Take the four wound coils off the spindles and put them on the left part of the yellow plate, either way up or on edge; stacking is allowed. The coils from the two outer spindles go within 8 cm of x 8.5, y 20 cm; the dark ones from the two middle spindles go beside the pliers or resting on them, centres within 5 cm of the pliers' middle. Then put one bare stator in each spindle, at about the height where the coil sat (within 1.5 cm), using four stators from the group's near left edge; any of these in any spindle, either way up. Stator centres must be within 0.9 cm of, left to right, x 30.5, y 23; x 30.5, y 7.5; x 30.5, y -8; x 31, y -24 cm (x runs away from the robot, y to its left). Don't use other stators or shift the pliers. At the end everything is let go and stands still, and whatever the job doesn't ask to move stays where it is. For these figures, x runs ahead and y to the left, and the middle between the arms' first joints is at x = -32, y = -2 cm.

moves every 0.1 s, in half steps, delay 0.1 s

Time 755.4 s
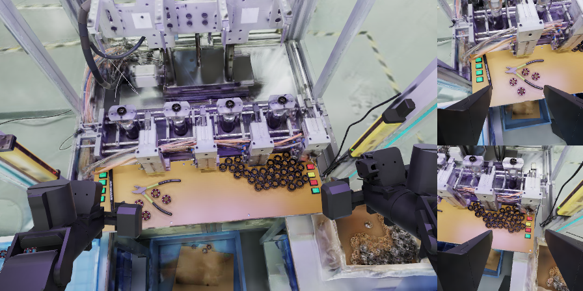C563 R570630297483575564597501524059 L447650291503578563600501495060

hold
hold
hold
hold
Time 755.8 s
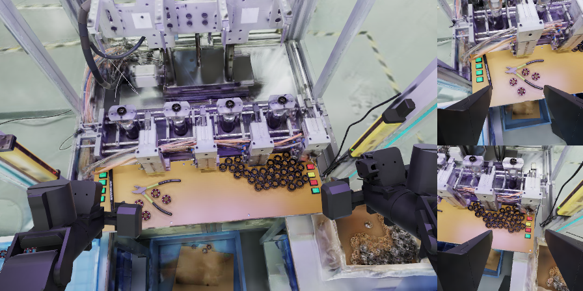C563 R570630297483575564597501524059 L447650291503578563600501495060

done
